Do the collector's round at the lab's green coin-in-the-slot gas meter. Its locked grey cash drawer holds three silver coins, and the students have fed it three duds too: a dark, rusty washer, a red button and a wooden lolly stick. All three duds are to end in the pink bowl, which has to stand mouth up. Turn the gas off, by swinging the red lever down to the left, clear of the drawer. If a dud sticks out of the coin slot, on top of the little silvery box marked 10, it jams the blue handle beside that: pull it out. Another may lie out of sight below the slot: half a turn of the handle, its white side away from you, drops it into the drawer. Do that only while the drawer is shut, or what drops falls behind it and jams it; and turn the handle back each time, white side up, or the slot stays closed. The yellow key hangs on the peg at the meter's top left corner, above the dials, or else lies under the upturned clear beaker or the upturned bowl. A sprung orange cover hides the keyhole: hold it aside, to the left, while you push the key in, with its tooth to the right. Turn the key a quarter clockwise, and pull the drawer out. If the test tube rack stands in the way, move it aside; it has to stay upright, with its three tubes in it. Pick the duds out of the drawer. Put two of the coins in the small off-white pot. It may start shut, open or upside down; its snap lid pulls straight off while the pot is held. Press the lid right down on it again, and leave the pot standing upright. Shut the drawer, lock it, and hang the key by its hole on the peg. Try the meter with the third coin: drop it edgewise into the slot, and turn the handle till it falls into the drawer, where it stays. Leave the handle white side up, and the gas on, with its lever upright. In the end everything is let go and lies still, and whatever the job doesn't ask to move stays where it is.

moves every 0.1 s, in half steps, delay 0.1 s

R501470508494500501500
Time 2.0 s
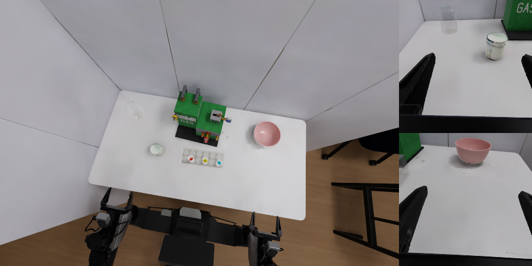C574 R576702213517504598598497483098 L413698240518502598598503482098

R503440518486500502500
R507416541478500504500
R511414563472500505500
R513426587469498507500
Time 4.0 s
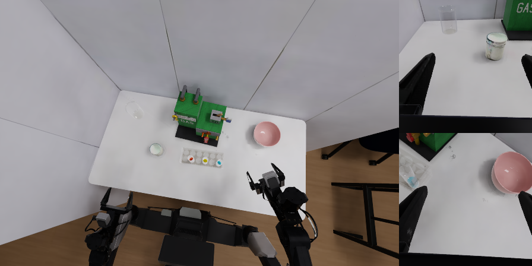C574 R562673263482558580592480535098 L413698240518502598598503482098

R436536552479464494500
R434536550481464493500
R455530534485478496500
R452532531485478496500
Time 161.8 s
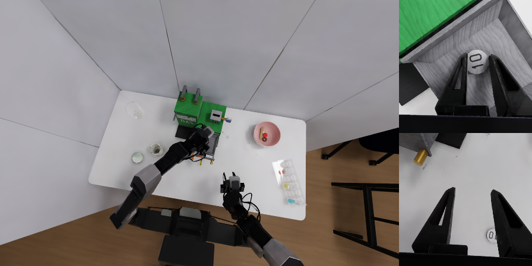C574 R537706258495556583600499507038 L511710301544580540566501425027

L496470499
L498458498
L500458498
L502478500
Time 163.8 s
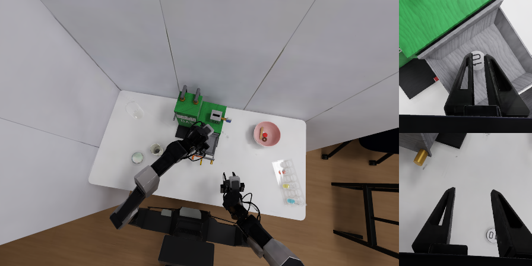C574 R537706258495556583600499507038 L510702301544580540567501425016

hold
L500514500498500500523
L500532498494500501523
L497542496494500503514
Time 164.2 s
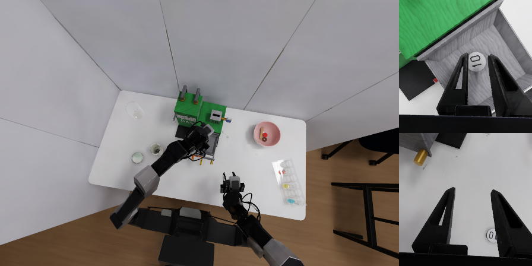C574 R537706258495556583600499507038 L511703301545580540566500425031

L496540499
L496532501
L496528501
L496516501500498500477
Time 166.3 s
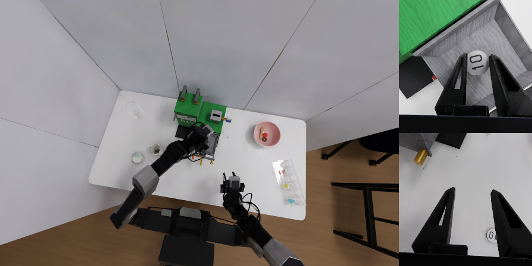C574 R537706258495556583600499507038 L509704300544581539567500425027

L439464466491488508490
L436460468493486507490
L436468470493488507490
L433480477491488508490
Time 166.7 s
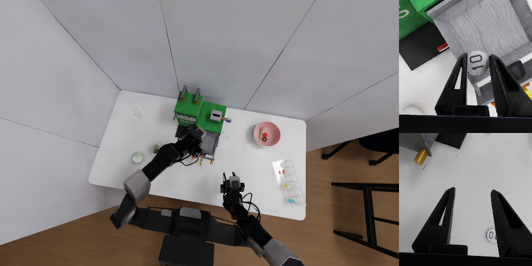C574 R537706258495556583600499507038 L499699294536586536572499430027

L426486480491486508490
L426490484492486510490
L425496489492486510490
L424504493489486508490
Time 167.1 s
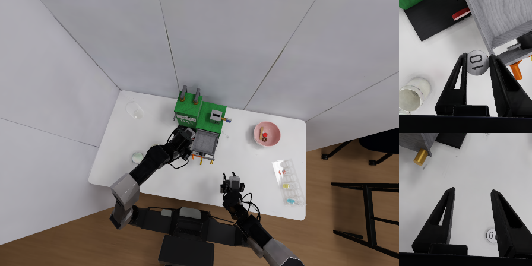C574 R537706258495556583600499507038 L486697290528590533577499437027

L424508495489486508490
L423510491489486508490
L425512487489486508490
L427512486489486506490
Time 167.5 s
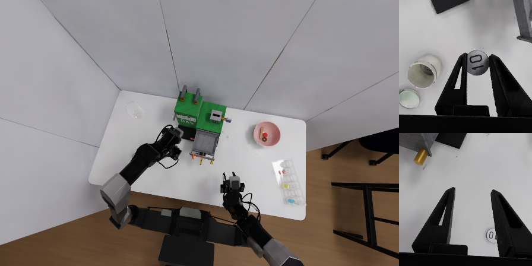C574 R537706258495556583600499507038 L472699289520594529583500444027

L430520492489486506490
L429528498489484508490
L433532499489486508490
L438536507491488506490
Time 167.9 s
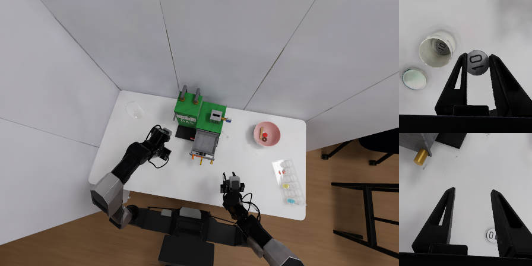C574 R537706258495556583600499507038 L458704288512597523588500452027

L447536511490488504490
L455532512492490503490
L466528512494492503490
L479520506496496503490
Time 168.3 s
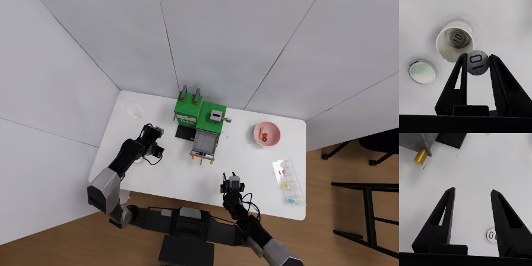C574 R537706258495556583600499507038 L448710289508598519591500458027

L483516505496496501490
L485514505
L483516505496496501490
L484514503
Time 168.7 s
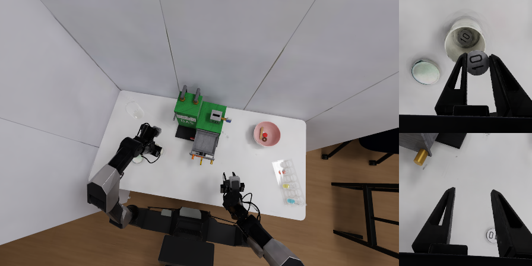C574 R537706258495556583600499507038 L445713290507598517592500460027

L486514502498498502490
L488512502498496502490
L488512502
L489510504
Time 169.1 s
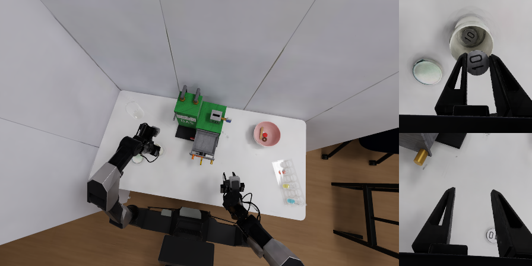C574 R537706258495556583600499507038 L443715291507599515592500462027

L492506503
L496504503
hold
hold
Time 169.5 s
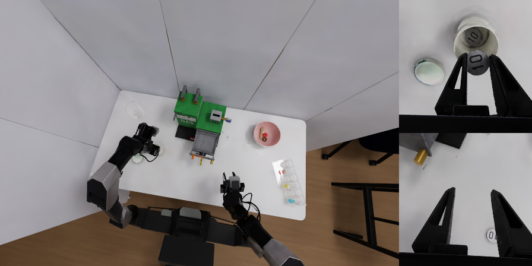C574 R537706258495556583600499507038 L442716291506599515593500462027

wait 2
L498518500
L498530500
L498528498
L500524498
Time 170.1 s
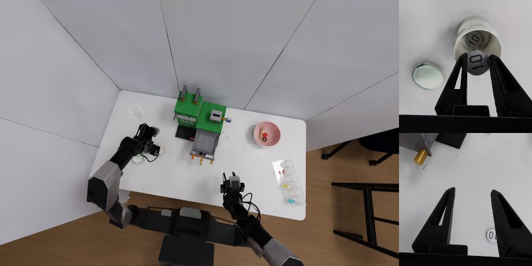C574 R537706258495556583600499507038 L442720291506599515593500462027

L500522500
L500520498
L500512498
L500510500
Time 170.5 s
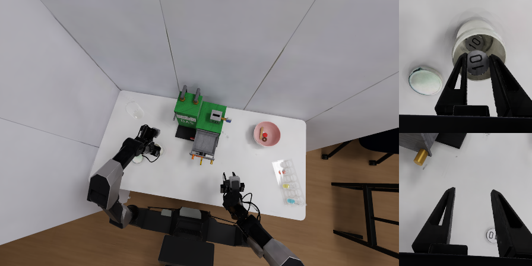C574 R537706258495556583600499507038 L442723291506599515593500462027

L500512500
L500516500
L500516498
L500510500498500500514
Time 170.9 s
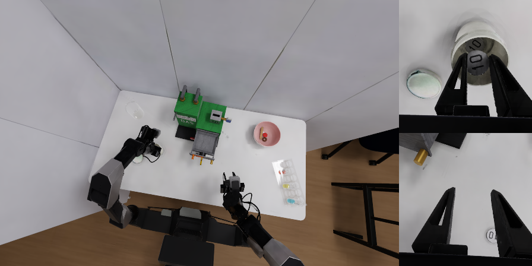C574 R537706258495556583600499507038 L442726292506599515593500462027

L500504498498500500505
hold
hold
hold
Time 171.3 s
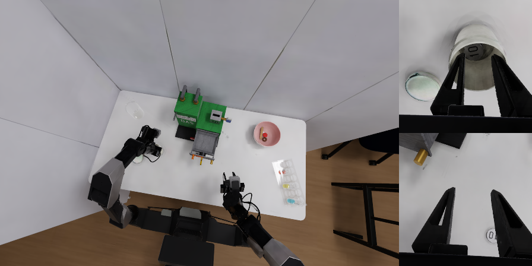C574 R537706258495556583600499507038 L442726292507599515593500462032

hold
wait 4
L498484500
L500470500
L498444502
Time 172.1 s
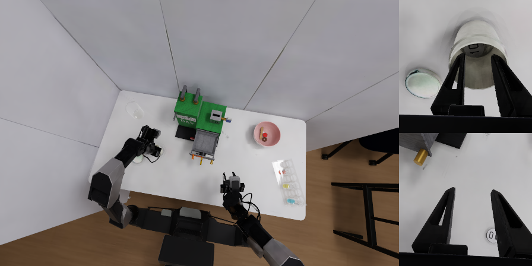C574 R537706258495556583600499507038 L441726291506599513593500462032

L497426505
L469442497506494497511
L445468489506488497511
L435486479502486498507
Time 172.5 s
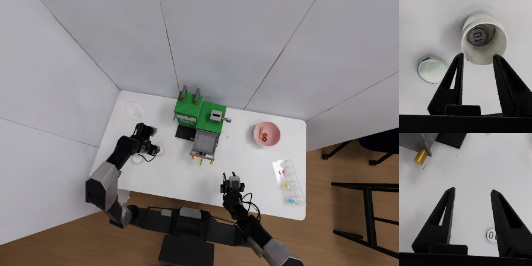C574 R537706258495556583600499507038 L437716290505599514593500464038

L437502478502484498517
L438514480504484499516
L440518480504484499509
L446526479504484497519
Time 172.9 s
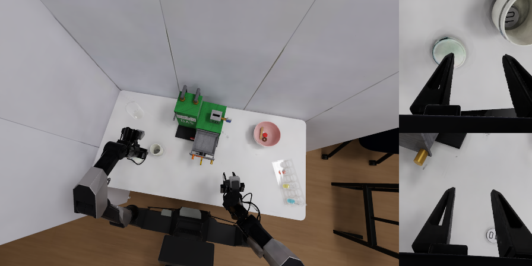C574 R537706258495556583600499507038 L425718286503599514597500474057

L454530482504484497518
L462530480502486500510
L471524485502488500500
L485510493502492500500
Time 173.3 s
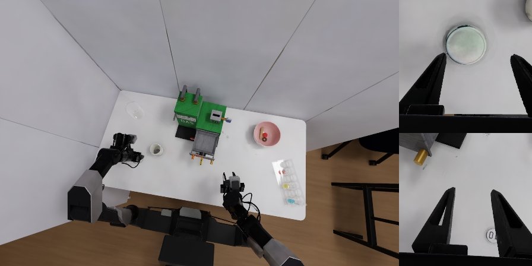C574 R537706258495556583600499507038 L416724282502599515599500484074

L493510497504494499512
L496514501504494499512
L495516497502494500508
L496514501
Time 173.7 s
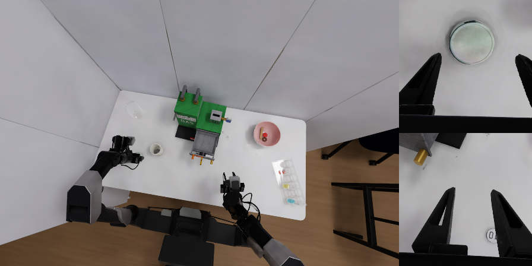C574 R537706258495556583600499507038 L414727281502599516599500488085

L496512501502496500500
L496512501
L496512501502496498500
L498512500
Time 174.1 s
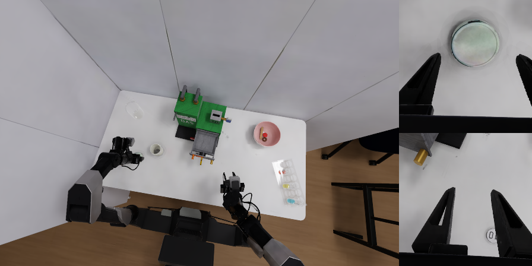C574 R537706258495556583600499507038 L413730280501599516600500491086

L498506502
hold
L503498504
L503498504
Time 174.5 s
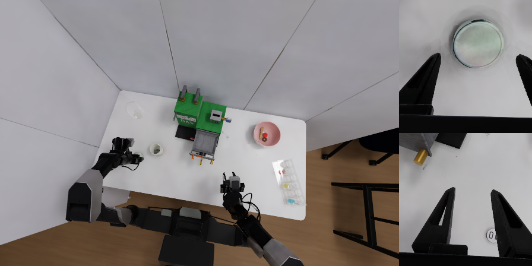C574 R537706258495556583600499507038 L412731280501599516600500492086

L503498504
L502498502
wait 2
L499518506500498500493
L498536511500498500493
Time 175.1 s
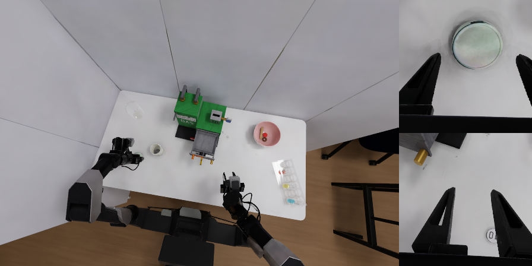C574 R537706258495556583600499507038 L413732281502599517600500492085

L497544505498500500495
L497542496
L499524496498500500466
L500510498500500500466
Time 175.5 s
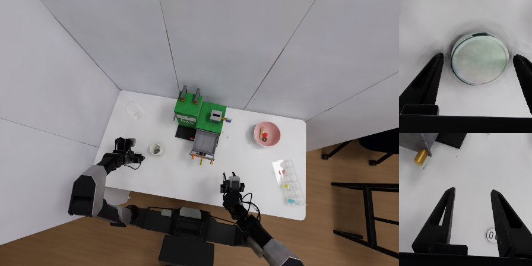C574 R537706258495556583600499507038 L412738282501598517600500493074

L500502500500500500478
L500502498500500500484
L500502500500500500484
L500502498498500500484
L500488498
L500472500
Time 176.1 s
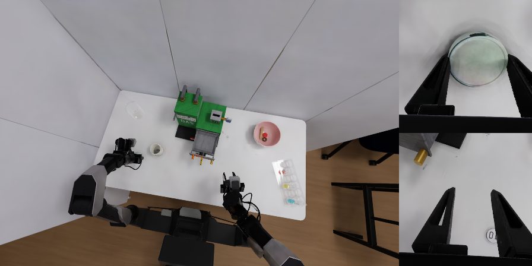C574 R537706258495556583600499507038 L412739281501599517600500493063

L501460504
L501454506
L501470504
L501486504
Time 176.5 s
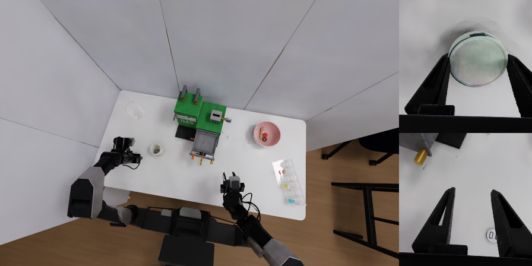C574 R537706258495556583600499507038 L412733281501599516600500493063

L500494500
L500496500
L500496500
L500496500
L500496502
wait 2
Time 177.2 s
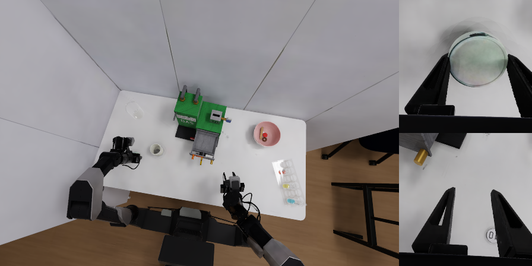C574 R537706258495556583600499507038 L412732281501599516600500493063

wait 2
L515482506500508500490
L532462511498516500490
L555444513498524500490
L569436512498528500490
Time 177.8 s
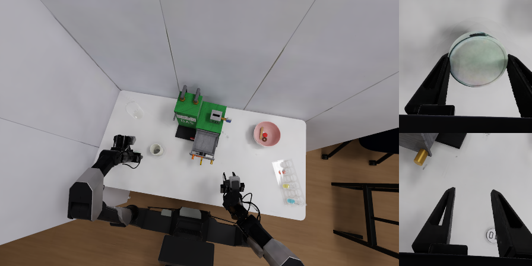C574 R537706258495556583600499507038 L416728282502599514599500487063

L580440506498530500490
L585444501498530500490
L564472497496522501490
L540492499498512500490
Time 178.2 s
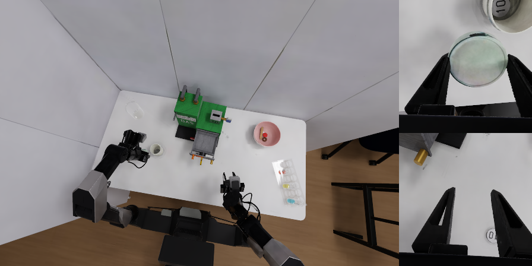C574 R537706258495556583600499507038 L430716283505599513595499469063

L522506496498506502490
L518506497
L518504497498504500490
L518504499
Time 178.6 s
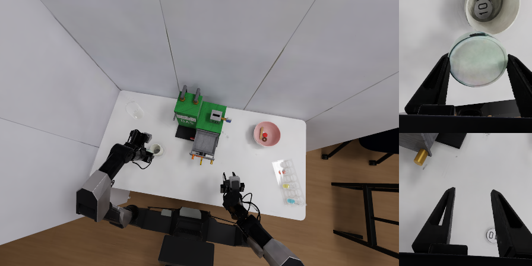C574 R537706258495556583600499507038 L435715282505599512594500465063

L518506499498504500490
L512506498
L506504499
hold
